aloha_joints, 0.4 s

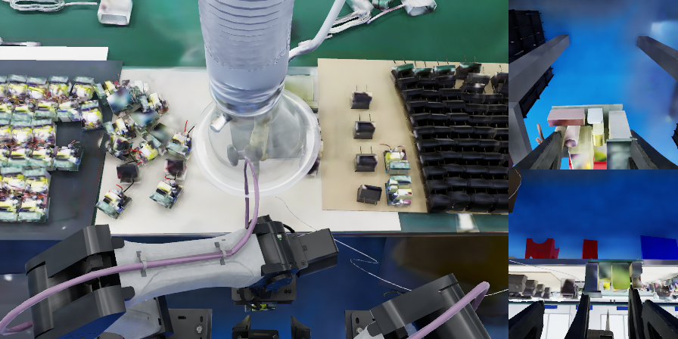R joints 113 102 62 -72 38 -58, 5 17 85, 68 -2 -73, 2 100 -2, 68. L joints -72 81 48 -59 1 -73, 62 33 66, -3 3 -100, 2 -100 -3, 42. Camera -86 44 909, 41 0 -91, 1 -100 0
[-1.255, 1.413, 0.829, -1.028, 0.017, -1.274, 0.47, 1.978, 1.786, 1.084, -1.249, 0.663, -1.019, 0.76]

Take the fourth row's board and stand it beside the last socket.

[-1.262, 1.423, 0.839, -1.003, -0.003, -1.265, 0.34, 1.984, 1.791, 1.099, -1.264, 0.685, -1.014, 0.76]
